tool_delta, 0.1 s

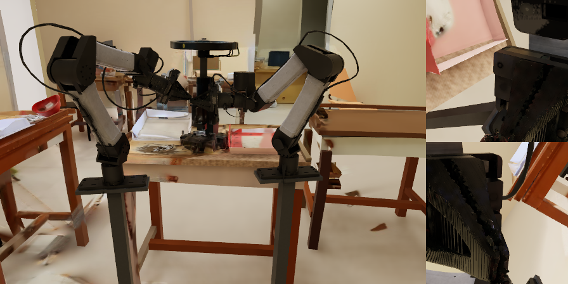R -71 193 1055, -100 2 5, 4 89 46, 1. L -89 182 1069, 88 42 21, 47 -79 -40, 3. Camera 413, 0 31 95, 100 0 0

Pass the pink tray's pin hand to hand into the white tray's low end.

R498503500499499501515 L500502499499500500497
